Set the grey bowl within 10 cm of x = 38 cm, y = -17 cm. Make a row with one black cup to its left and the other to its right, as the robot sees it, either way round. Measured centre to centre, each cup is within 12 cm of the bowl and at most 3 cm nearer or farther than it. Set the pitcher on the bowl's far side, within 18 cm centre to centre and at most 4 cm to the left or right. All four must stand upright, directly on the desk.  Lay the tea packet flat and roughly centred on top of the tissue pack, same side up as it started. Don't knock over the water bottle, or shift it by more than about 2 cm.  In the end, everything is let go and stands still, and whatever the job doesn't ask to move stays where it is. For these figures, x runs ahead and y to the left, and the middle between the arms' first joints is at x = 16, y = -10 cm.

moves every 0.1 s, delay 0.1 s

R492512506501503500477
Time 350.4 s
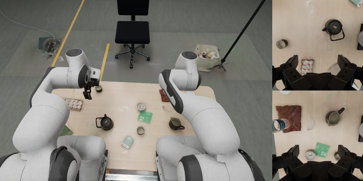C557 R562704376499600501498501400085e559618258 L435703379500600500500500400085e434618260

R485523512502506499477
R485524511502506499480
R480533512502508499489
R476538514502510500500
R473541517503511500500
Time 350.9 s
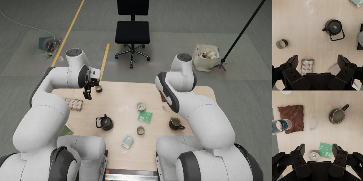C557 R558710381502600505491505400061e558617263 L435703379500600500500500400085e434618260

R471545516502511500500
R471547514502512500500
R471548513502512500500
R470549508503513500500
R470549503503513500500
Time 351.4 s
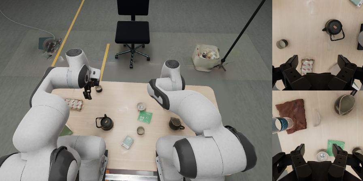C557 R550723386504600508480509403061e556613272 L435703379500600500500500400085e434618260

R471549499503513501500
R472548493503513501500
R474548489503513500500
R475546486503513500500
R477546482504512499500
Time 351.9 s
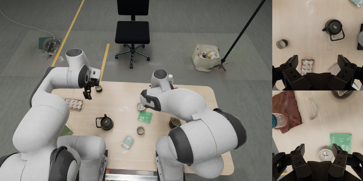C557 R538740385506599513464514408061e553611284 L435703379500600500500500400085e434618260

R480545480504512499500
R483544479504512498500
R486542481503511499500
R488538484502509499500
R490533487502508500500
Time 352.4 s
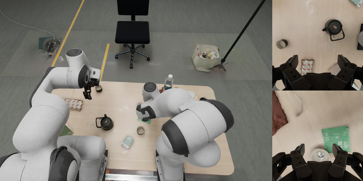C557 R531752380511598517454520414061e549611292 L435703379500600500500500400085e434618260

R491529490501506501500
R494521492500505502500
R496519494500503502500
R497517496
R497516497
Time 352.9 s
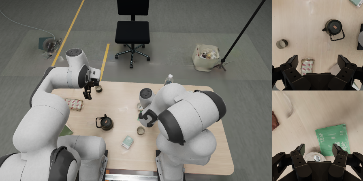C557 R528760377513597518449522417061e547612300 L435703379500600500500500400085e434618260

R496515497
R495512499498501503500
R494512500498501503500
R494512500498501503500
R494511500498501503500
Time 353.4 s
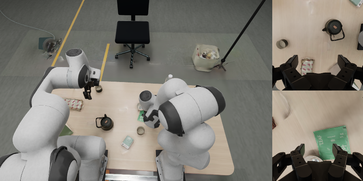C557 R529764376514597519449523417061e549612307 L435703379500600500500500400085e434618260

R495508499498501503500
R496506500
R497504500
R497503500
R498503499
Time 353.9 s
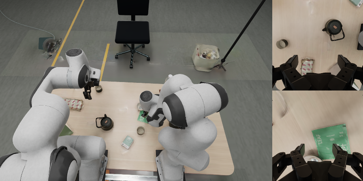C557 R528765376511598518448521417061e553613312 L435703379500600500500500400085e434618260

R499503499
R499503499
R500503499
R500503499
R500503499
R500503499
R500503499
R500503499
R499502499
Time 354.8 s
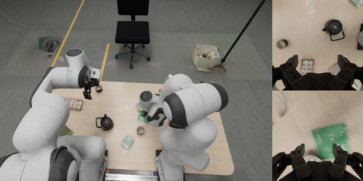C557 R528766376511598518448521417061e553613312 L435703379500600500500500400085e434618260

hold
hold
hold
hold
hold
R500510499
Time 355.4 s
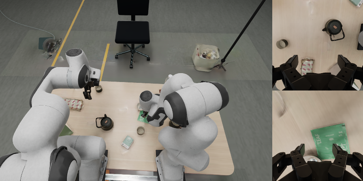C557 R527766376511598517448521417061e555613314 L435703379500600500500500400085e434618260

R499519499
R498524498e536515549
R496526499498502502500
R494524498497502502500
R493519498
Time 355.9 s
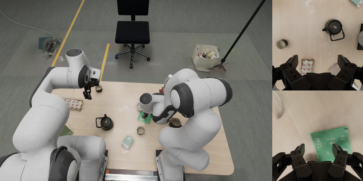C557 R529771376512598518448522417061e561616322 L435703379500600500500500400085e434618260

R493514499
R493510500
R493507500
R493507500502501502500e464502498
R493507500502501502500e459503497
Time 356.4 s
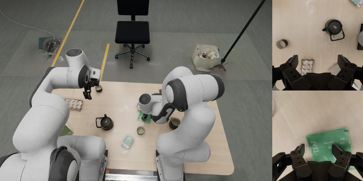C557 R529776375513598516449520417061e557618329 L435703379500600500500500400085e434618260

R493508500502502503500e452505495
R493507500502502503500e449507493
R495508499501502503500e450508493
R504506498499501502500e464506495
R513504496
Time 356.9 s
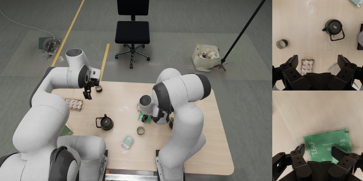C557 R530779376514598517449521417061e545620328 L435703379500600500500500400085e434618260

R525502493495499502500
R536501491493497502500
R533500489493498502500
R535499497494497502500
R532498507494495503500
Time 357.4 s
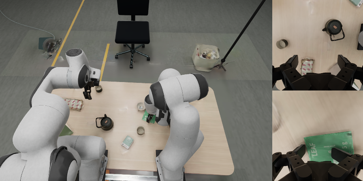C557 R540780376515598512450518415061e544621330 L435703379500600500500500400085e434618260

R518497522497494503500
R508496534500494503500
R499495532502495503500
R490496539504495503500
R486497545504494503500
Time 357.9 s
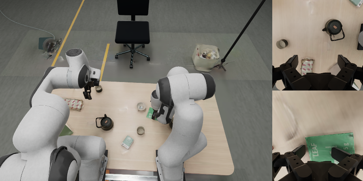C557 R548780382513599510454515413061e551621332 L435703379500600500500500400085e434618260

R500500500500500500500
R500500500
R502501490
R500501491
R500501491
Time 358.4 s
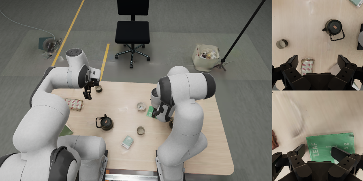C557 R548780385513599510454515412061e551621333 L435703379500600500500500400085e434618260

R500500495501500500500
R499498499504500500500
R498498503505499501500
R495497509505498502500
R492498520505496503500
R490499531504494503500
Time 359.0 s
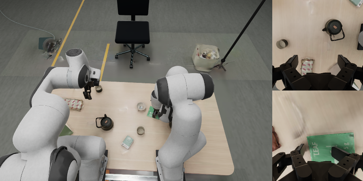C557 R549779385515598514456519412061e549621333 L435703379500600500500500400085e434618260

R488499540505492504500
R485500544504491504500
R483500545504490505500
R481501545503490505500
R476500547502490504500
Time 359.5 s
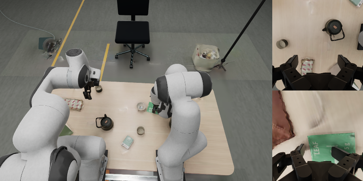C557 R548779397513597518462522410061e550624337 L435703379500600500500500400085e434618260

R472500548502491504500
R476500538502493503500
R474500538501493502500
R472500539501493502500
R476500533501494502500
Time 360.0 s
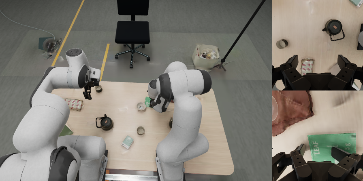C557 R540779411509598520470522407061e552627343 L435703379500600500500500400085e434618260

R475499537501494502500
R474500539501493501500
R478499534501494501500
R476499538501494502500
R475500541500494502500
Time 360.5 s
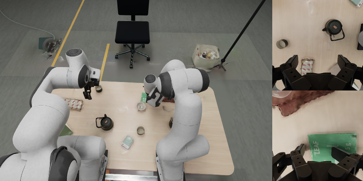C557 R534779421508597521475522406061e553631347 L435703379500600500500500400085e434618260

R479500536500495502500
R478500541501494502500
R477500544501494502500
R480500538501495502500
R481500540501495502500
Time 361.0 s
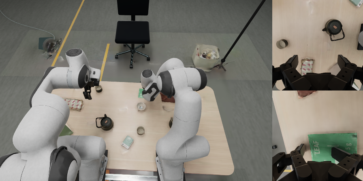C557 R528780433507597521479522405061e554635352 L435703379500600500500500400085e434618260

R482500538500495502500
R483499537500495502500
R484500533501496502500e495516513
R485500528501496502500e494514511
R486500524500496502500
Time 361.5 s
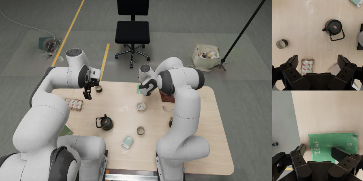C557 R525780444506597521482522404061e555640356 L435703379500600500500500400085e434618260

R486499521500496501500
R486499520501497501500
R487498518501497502500
R488497517501497502500
R488496516501496501500
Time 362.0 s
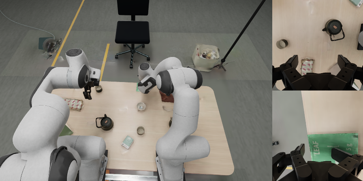C557 R524781449506598521483522404061e555643359 L435703379500600500500500400085e434618260

R488496515501497501500
R489495512501497501500
R490495509500497502500
R490495507500497502500
R491495507500497502500
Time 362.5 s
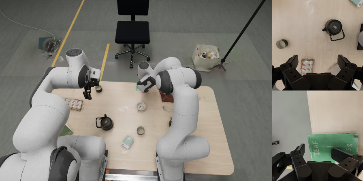C557 R523781451506598521484522404061e554645360 L435703379500600500500500400085e434618260

R491495507501497502500
R492495506501498502500
R492495506501498502500
R492495506501498502500
R492495506501498502500
R492495506501498502500
R492495506
